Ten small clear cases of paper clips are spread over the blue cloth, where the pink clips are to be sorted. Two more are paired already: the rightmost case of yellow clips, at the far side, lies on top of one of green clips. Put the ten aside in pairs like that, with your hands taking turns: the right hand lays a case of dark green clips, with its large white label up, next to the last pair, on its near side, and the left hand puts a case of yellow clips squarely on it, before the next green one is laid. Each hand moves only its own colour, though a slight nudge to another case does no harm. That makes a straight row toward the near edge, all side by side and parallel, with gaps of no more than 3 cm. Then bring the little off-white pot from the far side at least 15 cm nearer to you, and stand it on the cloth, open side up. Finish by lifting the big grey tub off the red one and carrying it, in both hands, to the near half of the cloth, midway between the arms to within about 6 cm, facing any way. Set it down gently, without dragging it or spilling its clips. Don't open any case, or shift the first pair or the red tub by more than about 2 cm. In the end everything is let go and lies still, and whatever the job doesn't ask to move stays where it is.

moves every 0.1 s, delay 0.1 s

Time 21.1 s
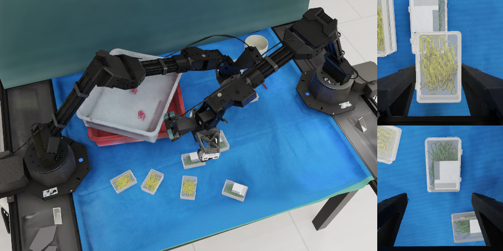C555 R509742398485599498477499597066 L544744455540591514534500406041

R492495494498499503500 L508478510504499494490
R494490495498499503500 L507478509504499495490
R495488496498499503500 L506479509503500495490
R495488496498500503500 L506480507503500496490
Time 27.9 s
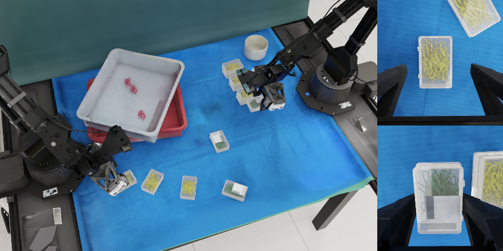C555 R560744445480598503466490593041 L454742378539588527555501417066

hold
hold
hold
L501511502
L502521504
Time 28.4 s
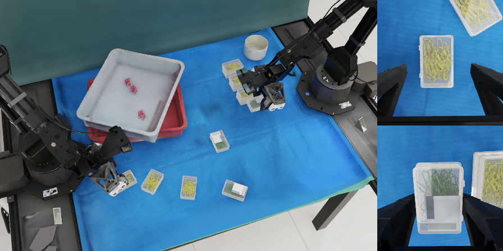C555 R560744445480598503466490593041 L454742378539588527555502417066

L503528504
L503529504
R500509502 L502525504
R501520504 L502519503
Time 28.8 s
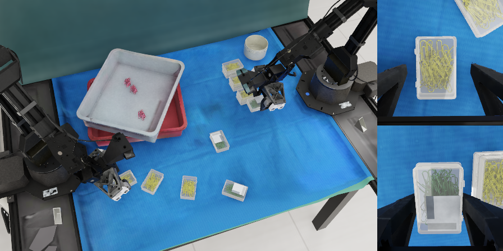C555 R560745445480598503466490593041 L455752379539588527555501417066

R500526504 L501511503500499500467
R501529502 L500504503500499500467
R501524501 L500501503500499500479
R500519500 L500501503500499500492
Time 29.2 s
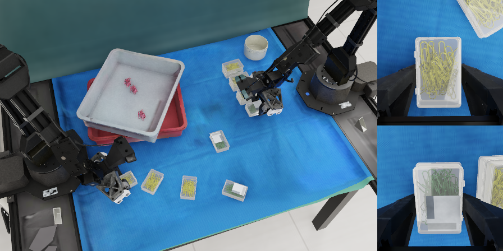C555 R560754446480598503466490593041 L455755379539588527555501416041

R500511500500500500514 L500500503500499500492
R501505500500500500508 L499500503500499500492
R500500500500500500505 L500500500
R500500500
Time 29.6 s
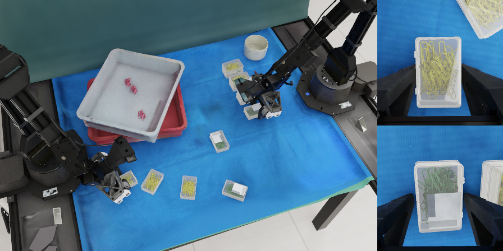C555 R559756446479598503465490593050 L455755379539588527555501416041

R500495499
R501496500
R499496499
R498497499
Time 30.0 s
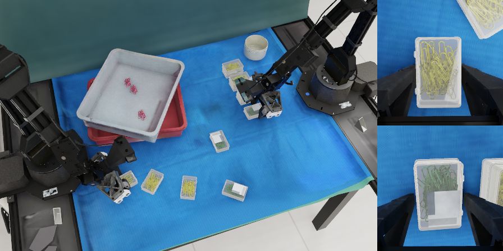C555 R560756446479598503465490593050 L455755379539588527555501416041

R498497499
R498497499 L501490499
R498497499 L502479499
R497487498 L508458499499501499490
R497477498 L514442499
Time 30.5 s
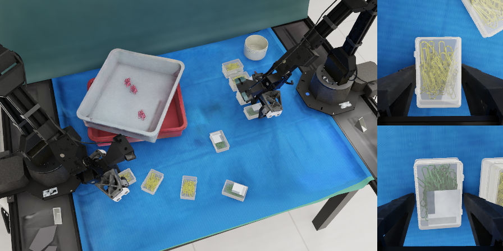C555 R560755446479598503465490593050 L455752380538588528554504416041

R502470490500502500500 L527437504498500498490
R508467482500504500500 L538437506498500497490
R520477462500507498505 L551451512498501498490
R527487447500509496505 L558463516498502499490
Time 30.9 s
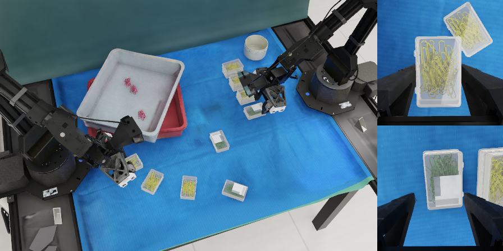C555 R562745442480598504470490595051 L463733382538588528552504415041

R529494437500510496510 L566476525498503498490
R526494433500512496507 L570483532498503497490
R518495434499513496510 L572490537498504496490
R512495436499513496507 L572493541498504496490
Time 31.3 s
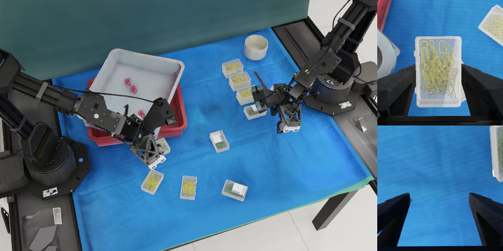C555 R572742421486599506485492599061 L483727392536590525549505413041

R501494441499514497500 L571496543499504496490
R494494443498514497500 L571496546499503495490
R483494447498514497500 L571496545499504495490
R477494449498515497500 L571496546500504495490
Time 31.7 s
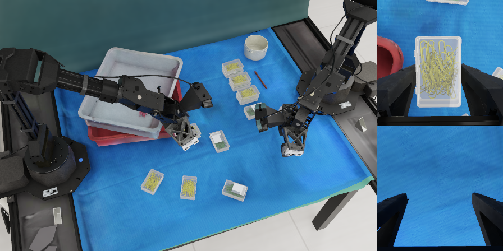C555 R572741401492599506502494600066 L505730407537590522544504410041

R466494453498515497500 L570496547500504494490
R458493455497515497500 L568496548500504494490
R447493460497515497500 L568496549500504495490
R438492464497516498500 L568494550500504495490
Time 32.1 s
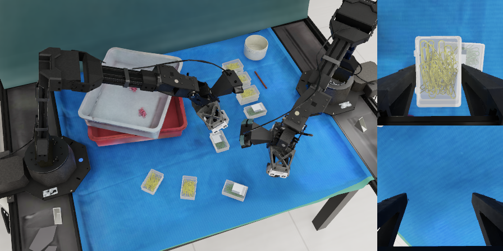C555 R561739384497600504519496598066 L527735424538591519539503408041

R438496470497514498500 L563496546500504495490
R441499476497513499500 L559498543501503494490
R459503484497509500500 L544496530502502493490
R474505489497506501500 L530493519502502492490
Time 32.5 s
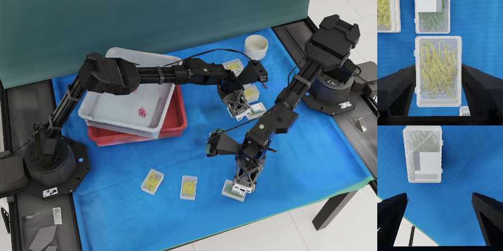C555 R543740374501600502533497594066 L544741438538591517535502406041

R488501493498503502500 L519484509502502493490
R495497495 L514478506502501493490
R497493496 L511474504503501493490
R498493497 L510473504503501493490
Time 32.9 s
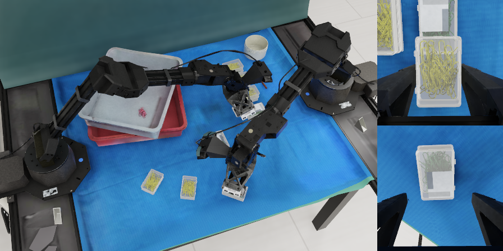C555 R537743373501600501538498593066 L549746441539591516534502406041

R498493497 L509474503502501494490
R498493497 L509475503502501494490
R498494498 L508475503502500495490
R499494498 L506479503502500495490
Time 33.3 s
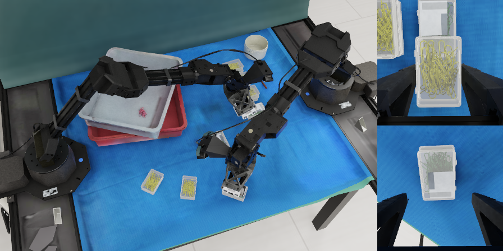C555 R536743372501600501538499592066 L550745442540590516534502406041

R500496498 L504482502501500496490
R499496499 L502488501
R500496499 L500496501
R500496499
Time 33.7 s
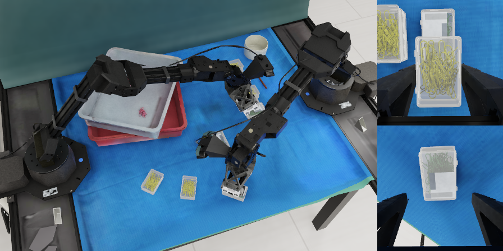C555 R536742372500600501539499592066 L551740442544588517534502406041

R500497499
hold
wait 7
R502517502501499499500 L510510503500499501490
R505535504502498497500 L521521506499499502490
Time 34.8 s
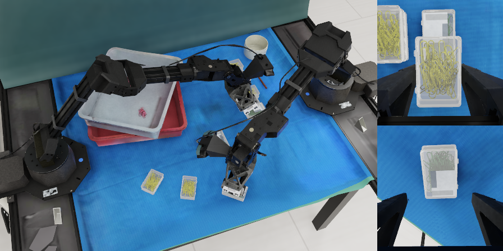C555 R536742372499600500538500592066 L552739443544588517534502406041

R506546505502498497500 L523534507498499503490
R507550506502499497500 L519543505498499503490
R506542506502499497500 L510538502498499503490
R506535506502499497500 L501533499498499504490
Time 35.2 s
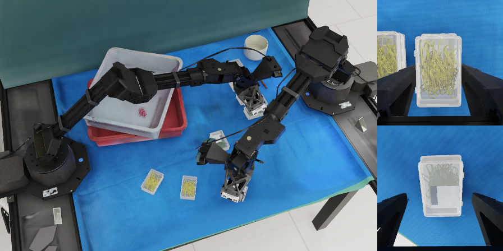C555 R536752371499600499538501593066 L559745445544588517534502406041

R505525506503499497467 L498526498499499503490
R505517506503499497467 L498525498
R505514506503499497479 L498522498499499502514
R504513506502499498492 L496522497498499503511
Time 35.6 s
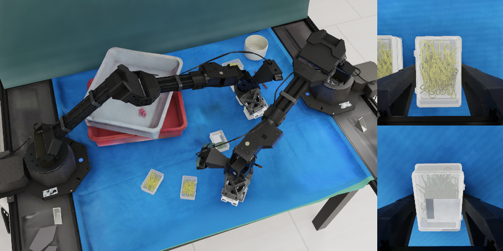C555 R536756371500600499538501593042 L560749446544588518535501406042

R504512505502499498492 L495520497498499504508
R504512506502499498492 L495520497498500504500
R502496504501499499490 L497502497499500502500
R501481501500499500490 L500482499500499500500
